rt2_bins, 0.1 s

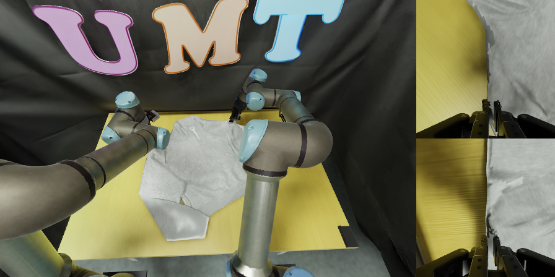R 779 -189 77, 2 30 -95, -100 7 0, 9. L 595 225 114, 10 -9 -99, -66 -75 0, 9. Camera 15 -21 901, 61 -3 -79, -4 -100 1

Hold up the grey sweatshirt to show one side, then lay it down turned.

0 128 130 128 128 129 131 254 123 128 128 128 128 131 254
